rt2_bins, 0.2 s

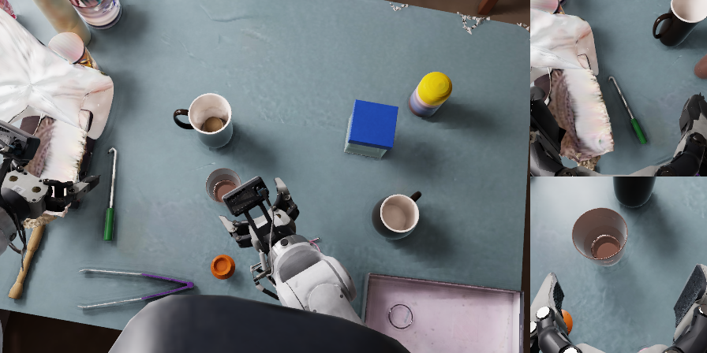R 363 52 103, 61 54 -58, 66 -75 -1, 115. L 354 353 221, 78 -21 -59, -26 -97 1, 120. Camera 189 -6 1039, 23 4 -97, 17 -99 0

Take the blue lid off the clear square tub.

0 142 112 130 125 139 114 10 128 128 128 128 128 128 0
